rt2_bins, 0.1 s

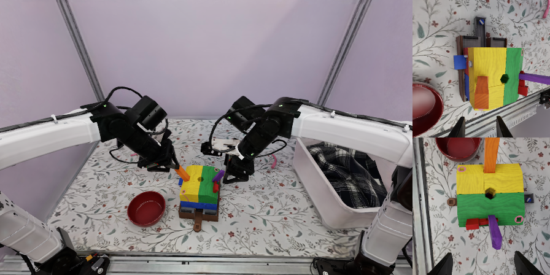R 210 -44 196, 7 44 -89, 99 -11 2, 67. L 227 125 195, 17 -46 -87, -7 -89 45, 34. Camera -172 9 649, 77 2 -64, 2 -100 -1

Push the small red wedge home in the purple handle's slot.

0 128 129 126 128 128 128 72 128 128 128 128 128 128 163
